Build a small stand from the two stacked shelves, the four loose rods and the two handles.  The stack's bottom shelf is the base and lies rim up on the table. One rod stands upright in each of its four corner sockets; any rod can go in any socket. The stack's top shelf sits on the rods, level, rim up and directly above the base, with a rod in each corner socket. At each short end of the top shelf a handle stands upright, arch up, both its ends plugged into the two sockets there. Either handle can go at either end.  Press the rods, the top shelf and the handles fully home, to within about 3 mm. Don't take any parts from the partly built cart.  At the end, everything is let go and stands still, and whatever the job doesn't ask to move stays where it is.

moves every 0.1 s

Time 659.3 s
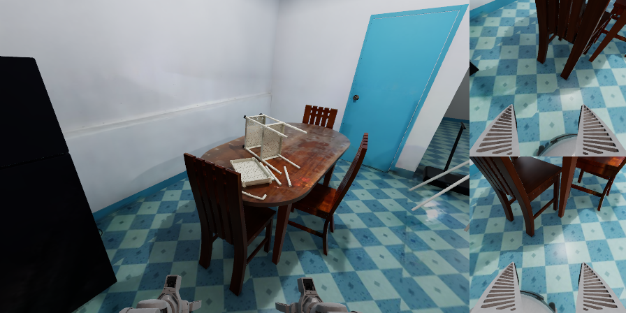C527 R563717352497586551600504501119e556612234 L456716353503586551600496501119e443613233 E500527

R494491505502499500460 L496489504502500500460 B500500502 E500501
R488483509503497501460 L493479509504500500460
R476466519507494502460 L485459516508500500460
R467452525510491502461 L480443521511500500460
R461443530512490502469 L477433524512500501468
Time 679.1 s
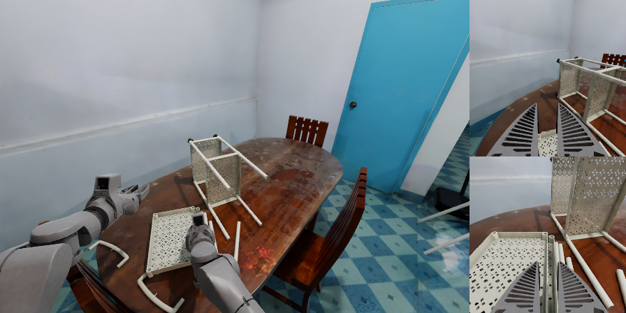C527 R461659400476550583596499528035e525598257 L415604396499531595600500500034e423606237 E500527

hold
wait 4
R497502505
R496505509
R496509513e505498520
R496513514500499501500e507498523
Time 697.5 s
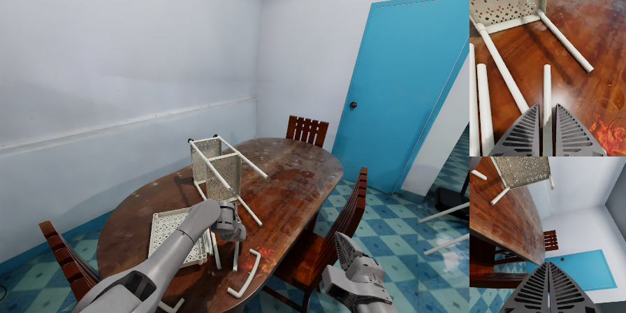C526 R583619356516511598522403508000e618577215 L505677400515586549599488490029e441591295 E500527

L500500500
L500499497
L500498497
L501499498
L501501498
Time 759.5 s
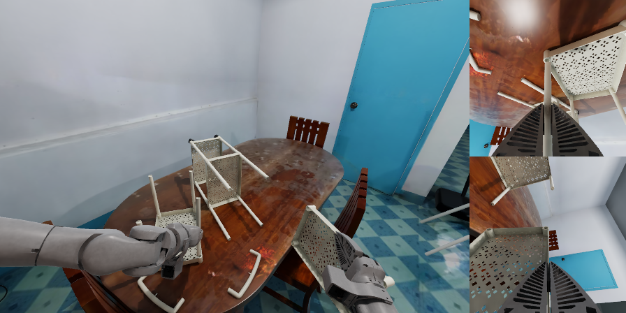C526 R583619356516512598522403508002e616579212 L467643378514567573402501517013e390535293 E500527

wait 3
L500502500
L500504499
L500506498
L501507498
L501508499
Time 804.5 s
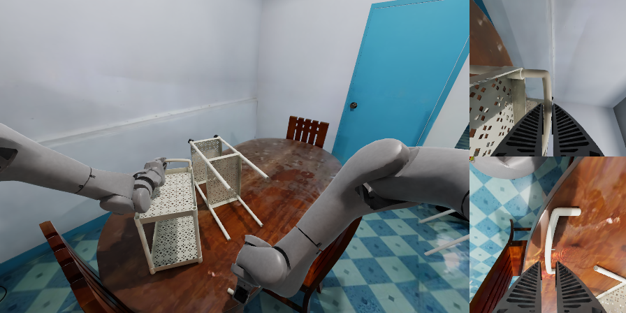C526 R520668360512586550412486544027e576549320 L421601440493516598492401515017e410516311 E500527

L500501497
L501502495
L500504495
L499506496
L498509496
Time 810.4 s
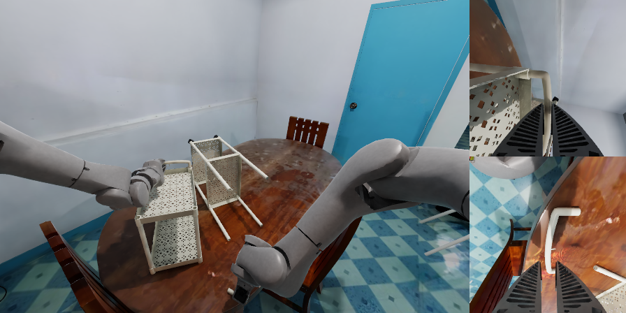C526 R520668360512586551412486544027e576549320 L420602438492523597488403522014e408513309 E500527

L503502498506501502490
L502502499505501502490
L502503499505500502490
L502506499503500501490
L502510498
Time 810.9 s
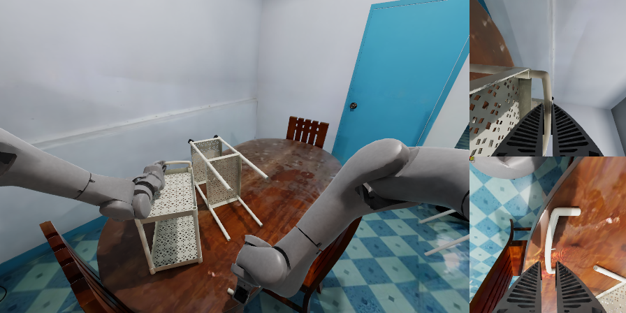C526 R520668360512586551412486544027e576549320 L421602437492514599491401514014e409518311 E500527

L501510498
L502511497
L502510498
L502510498
L502510498
L502509498
L502509498
L501510498
L501510498
L502509498
L502507499
L501505500
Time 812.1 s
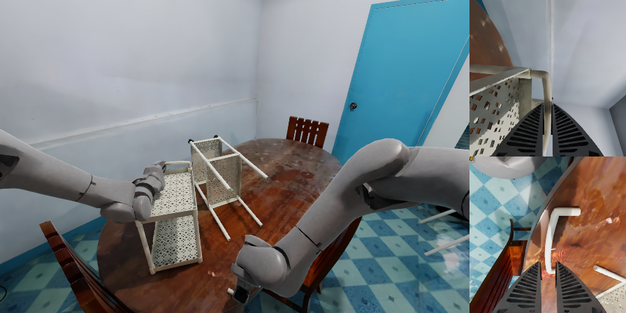C526 R520668360512586551412486544027e576549320 L421603437492513599491401513014e409519311 E500527

L501502501
L501498501
L501498501
L500497501
L499497501
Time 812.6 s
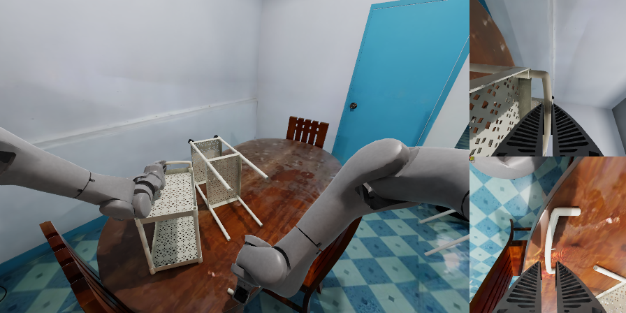C526 R520668360512586551412486544027e576549320 L421602437492515599491402515014e409517311 E500527

L499498501
hold
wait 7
L500498501
L500496500
L499492500
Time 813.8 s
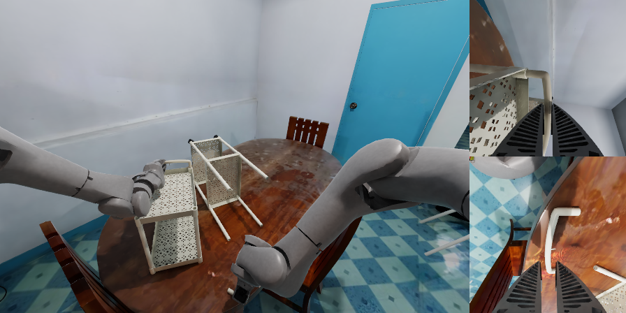C526 R520668360512586551412486544027e576549320 L421601437492515598491402515014e409516310 E500527

L499490501
L500489502
L501491501
L501495501
L500498501
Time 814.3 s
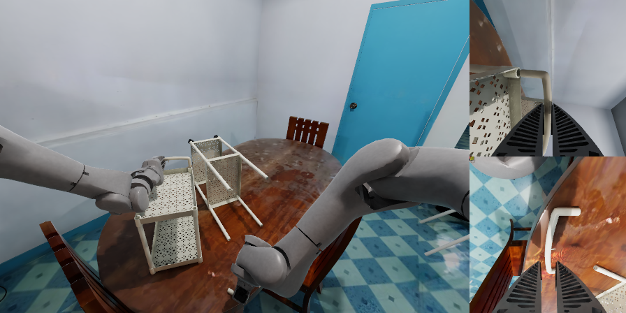C526 R520668360512586551412486544027e576549320 L421597437492515598491402515014e408513309 E500527

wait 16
L500502501
L500503501
L500504501
L500505501
L501504501500500501490
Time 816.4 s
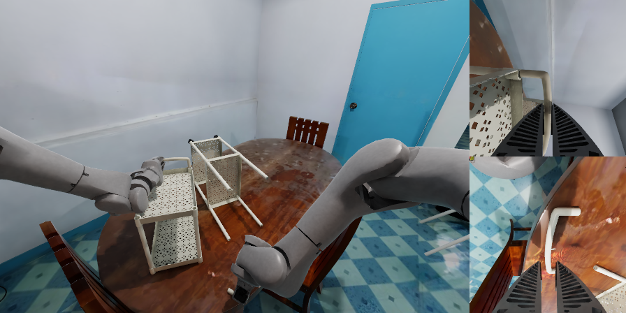C526 R520668360512586551412486544027e576549320 L420598436492516598491402515014e408513309 E500527

L502503501
L501502502
L499503502
L500503502
L500503501
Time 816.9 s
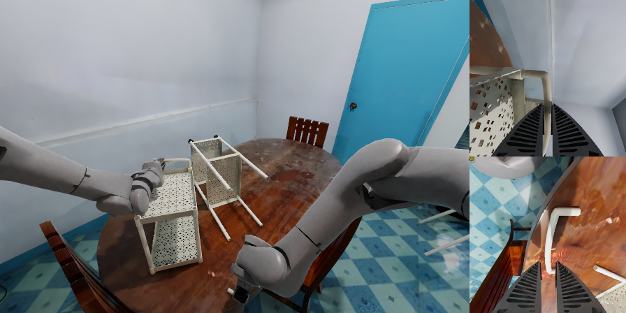C526 R520668360512586551412486544027e576549320 L420599436492516598492401515014e408514310 E500527

L501502501
L500503501
L500503502
L501502502
L502502502
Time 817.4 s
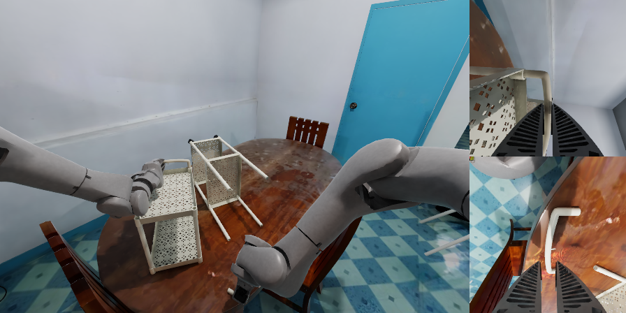C526 R520668360512586551412486544027e576549320 L420600436492516598492401515014e408515310 E500527

L502502502
L502503501
L502502501
L502503502
L502503502
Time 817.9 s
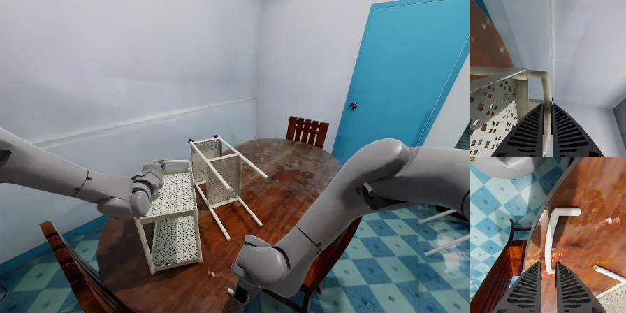C526 R520668360512586551412486544027e576549320 L420601436492516598492401515014e409516310 E500527

L502503502
L501502502
L501502502
L502503501
L502503501
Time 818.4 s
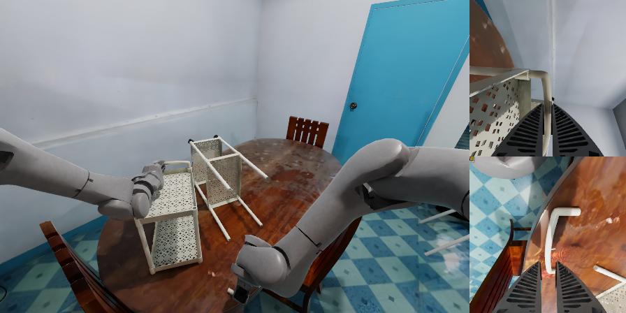C526 R520668360512586551412486544027e576549320 L420602436492516598492401515014e409517311 E500527

L502502502
L502501502
L502501501
L501501501
L501501501
L501501501
L502501501
L502501501
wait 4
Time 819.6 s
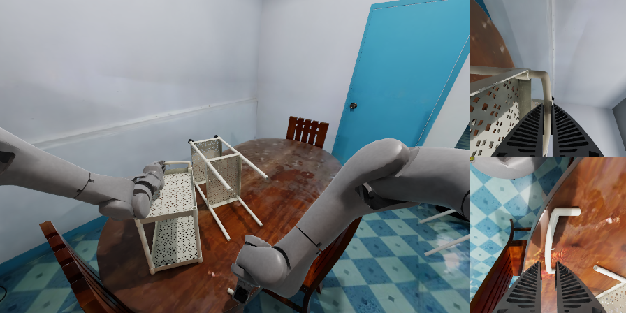C526 R520668360512586551412486544027e576549320 L420602437492515598492401515014e409517311 E500527

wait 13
L499503500
L499505499
L500509498
L501511498499500501490
L501513497
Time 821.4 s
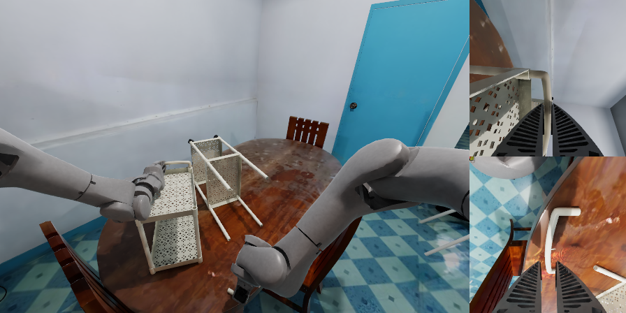C526 R520668360512586551412486544027e576549320 L421602437492514599492401513014e410518311 E500527

L500514496
L498513496
L498513497
L499513497497500501490
L500513496497501500490
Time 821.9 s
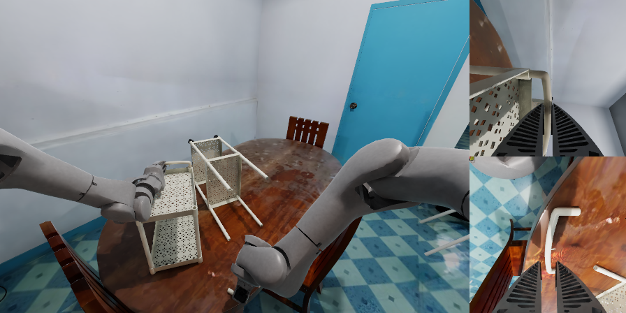C526 R520668360512586551412486544027e576549320 L421603437492513599493401512014e410519312 E500527

L499513496497500500490
L498513496497500500490
L498513496497500500490
L498513496497500500490
L498510497497500500490
L498508498497500501490
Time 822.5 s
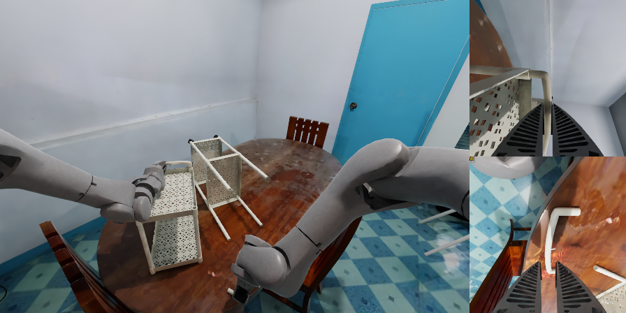C526 R520668360512586551412486544027e576549320 L421603437492513599492401512014e410519312 E500527

L498505499497500501490
L498501499
L497500499
L497498500
L497498500
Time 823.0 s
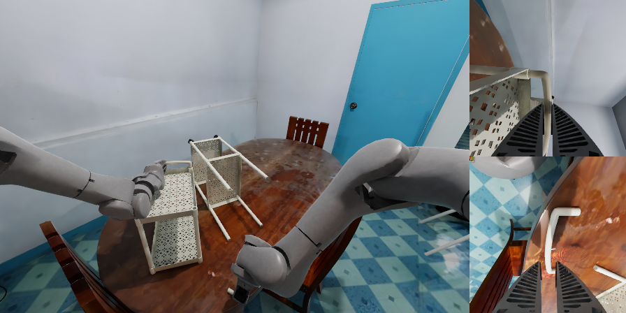C526 R520668360512586551412486544027e576549320 L421602437493515599493401514014e409517311 E500527

L497499500
L497501499
L497501499
L497501499
L497502500
L497502500
L497502500
L497502500
L497502500
L497502500
L497502500
L498501500
hold
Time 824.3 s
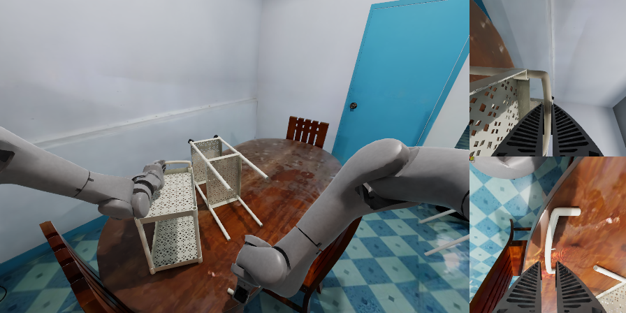C526 R520668360512586551412486544027e576549320 L421602437492515599493401515014e409516311 E500527

hold
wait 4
L501498500
L501495500
L500491501
L500490501
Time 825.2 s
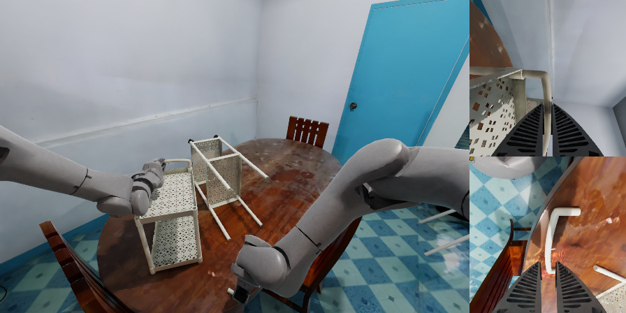C526 R520668360512586551412486544027e576549320 L421599437492515598493401515014e409514310 E500527

L501488501
L501488501
L500492501
L499497501
L500504501
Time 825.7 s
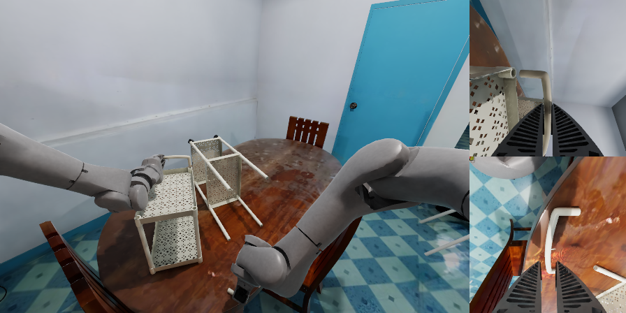C526 R520668360512586551412486544028e576549320 L421595437492515599493401515014e408512309 E500527

L500508501
L500509501
L502508501
L504506501
L504505501
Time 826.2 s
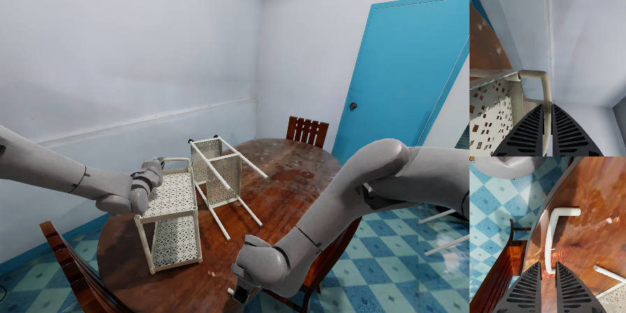C526 R520668360512586551412486544028e576549320 L420598437492515598494401515014e408514310 E500527

L503507501
L502508501
L503509501
L503510500
L504509499
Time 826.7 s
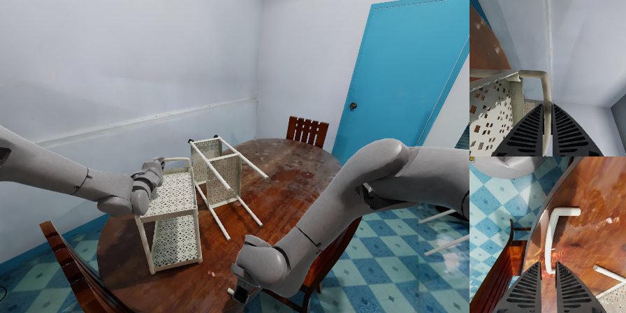C526 R520668360512586551412486544028e576549320 L420598437491514599494401513014e409515310 E500527

L503509499
L503509499
L503509499
L504509499
L504509498
L503509498
L503509498
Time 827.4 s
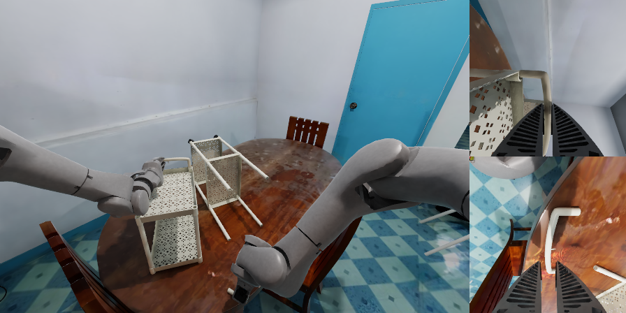C526 R520668360512586551412486544028e576549320 L420598437492514599494401513014e409515310 E500527

L503509498
L503506498
L503504498
L502501499
L501499499
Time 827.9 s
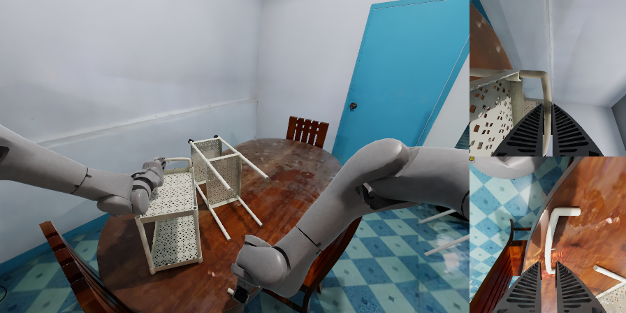C526 R520668360512586551412486544028e576549320 L421598437492515599493401514014e409514310 E500527

L500498500
L500497500
hold
hold
hold
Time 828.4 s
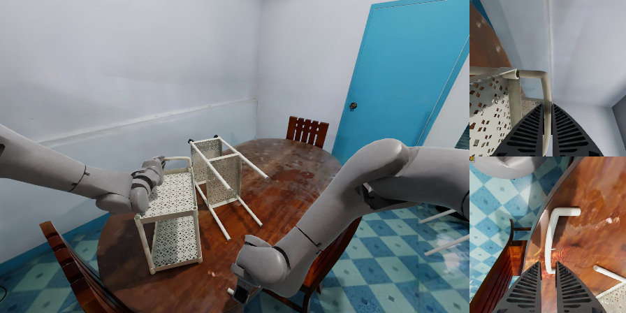C526 R520668360512586551412486544028e576549320 L421597437492515599493401515014e408513309 E500527

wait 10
L500502501
L500503501
L500504501
L500504501
L501503501
L502502501
L502502502
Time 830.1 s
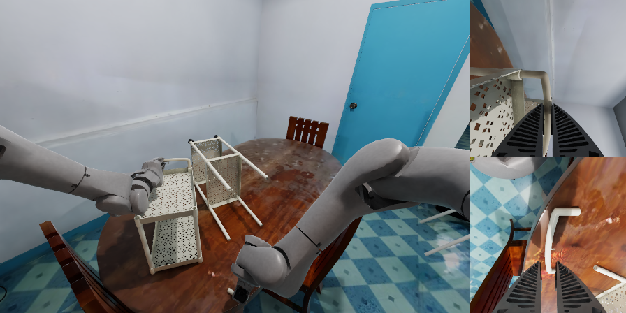C526 R520668360512586551412486544028e576549320 L420599436492516598493401515014e408514310 E500527

L502502502
L502502502
L502502502
L503503502
L503502502
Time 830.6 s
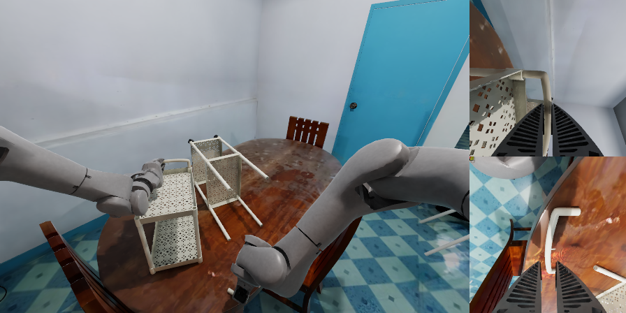C526 R520668360512586551412486544028e576549320 L420600436492516598494401515014e409515310 E500527

L503502501
L503502502
L503503502
L503503502
L503501502
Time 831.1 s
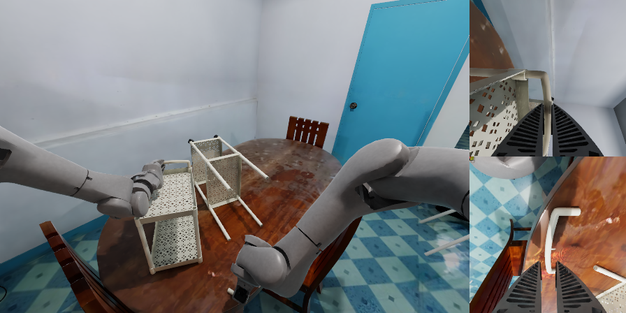C526 R520668360512586551412486544028e576549320 L420601436492516598494401515014e409516310 E500527

L503501502
L503502502
L503502502
L503501502
L504500502
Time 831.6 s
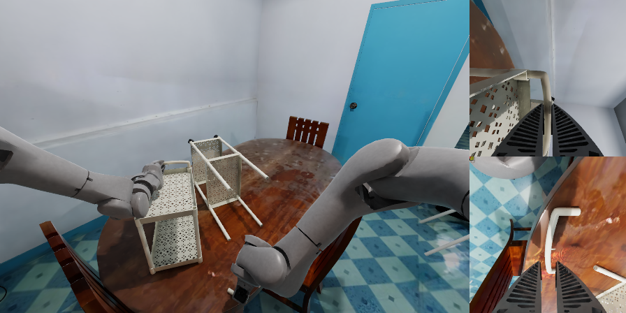C526 R520668360512586551412486544028e576549320 L420602436492516598494401515014e409516311 E500527

L504500502
L502501501
hold
L502500501
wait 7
L500503501
L500504501
L500507499
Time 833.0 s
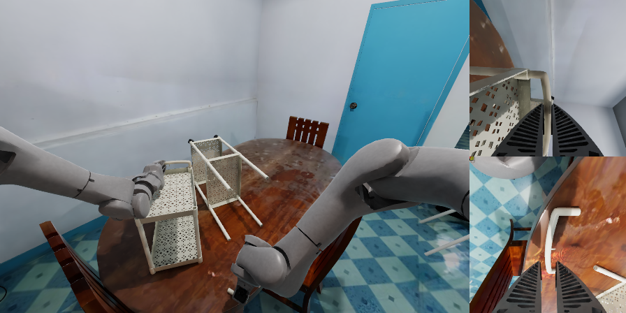C526 R520668360512586551412486544028e576549320 L421602437492515599493401514014e409517311 E500527

L500510497
L500513496
L500516495
L500518494497500501490
L500521493497500501490
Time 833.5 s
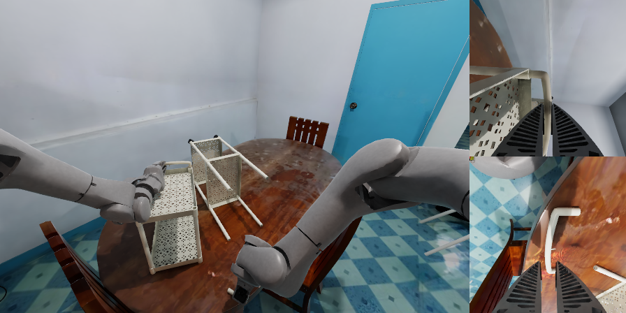C526 R520668360512585551412486544028e576549320 L421603436492512599493401512014e410519312 E500527

L499522493496500501490
L497524492496500501490
L497524493495500501490
L497523493495499501490
L497523494495499501490
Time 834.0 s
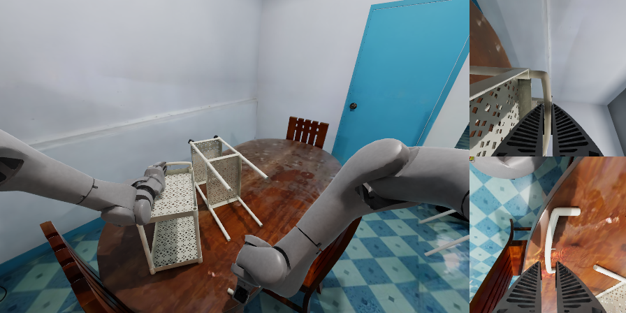C526 R520668360512585551412486544028e576549320 L422603436493511599494401510014e410520312 E500527

L496523494495499501490
L495523493495499500490
L495523493494499500490
L495523494494499500490
L495523494494499500490
L495523493495499500490
L495523493495499500490
L494523493495499500490
L495523494494499500490
L495523494494499500490
L495523494494499500490
L495523494494499500490
L495523494495499500490
L495523493495499500490
L495523493495499500490
L495523494494499500490
L495523494494499500490
L495523493494499500490
L495523493494499500490
L495523493495499500490
L495523494495499500490
L495523494495499500490
L495523494494499500490
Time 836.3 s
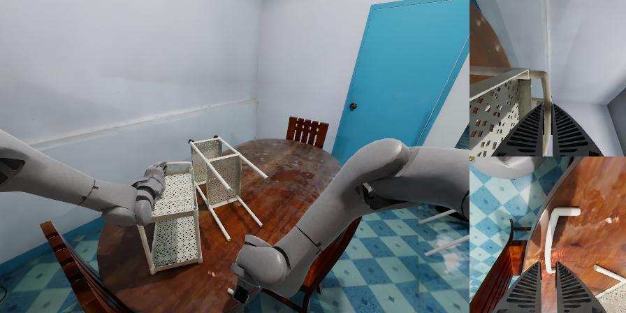C527 R525672359512585551412486545028e580553318 L428607436494510599495401510014e415525312 E500527

L495523493494499500490
L496523493494499500490
L496523493494499500490
L495523494495499500490
L494523494495499501490
L494523494495499501490
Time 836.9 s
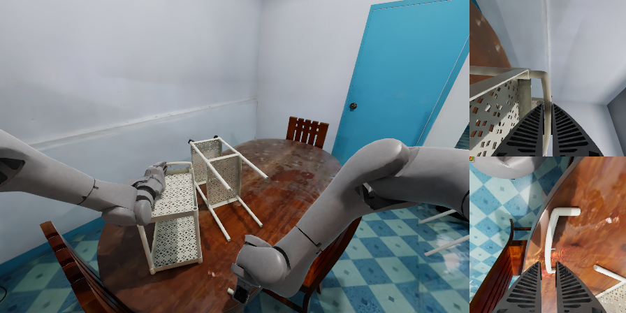C527 R525672359512585551412486545028e580553318 L428607436494510599495401510014e415525312 E500527

L495523493494499500490
L495523493494499500490
L495520495494499500490
L495518496495499500490
L495514497495499500490
L494510499495499499490
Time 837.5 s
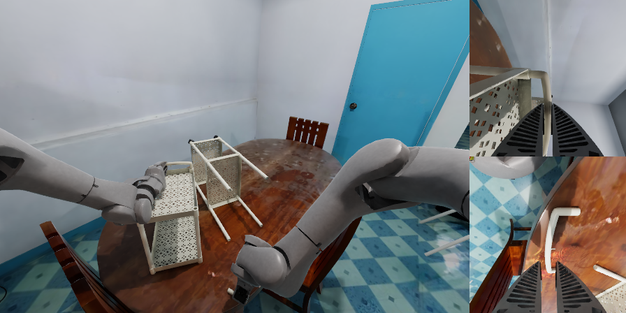C527 R525672359512585551412486545028e580553318 L428607437494512599494401512014e415524312 E500527

L494506501496499499490
L495502502497499499490
L497501501
L498500500
L498500500
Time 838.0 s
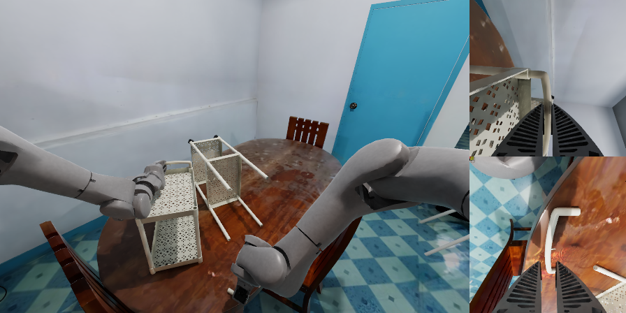C526 R520668360512585551412486544028e576549320 L421602437492515599493401515014e410517311 E500527

L497500500
L497500500
L497500500
L497501500
L497502500
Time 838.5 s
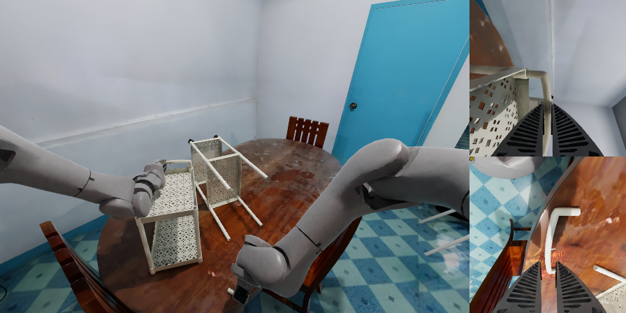C526 R520668360512585551412486544028e576549320 L422601437493515599493401515014e409516311 E500527

L497502500
L497502500
L497502500
L497503500
L498503500
L499502500
L499502500
L499502500
L498502500
L498502500
hold
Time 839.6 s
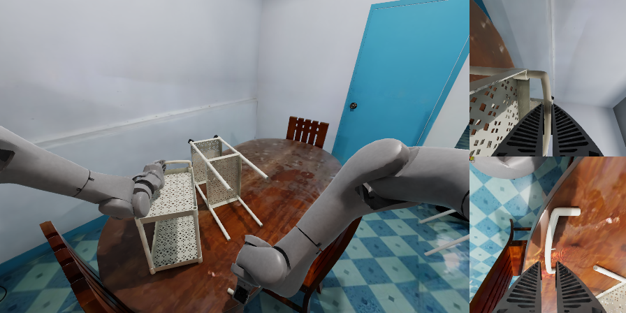C526 R520668360512585551412486544028e576549320 L421602437492516598493401515014e409516311 E500527

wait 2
R501502501
R501503501
R501504502
R501504502
R501505502
R501504501
R501504501
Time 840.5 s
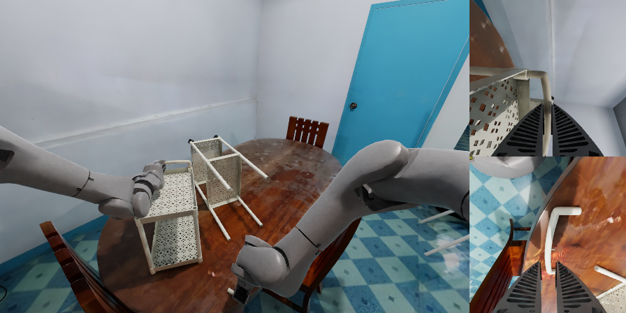C526 R520669361512585551412486544028e576550320 L421602437492516598493401515014e409516311 E500527

R501504502
R501504502
R501504502
R501505502
R501505502e504508498
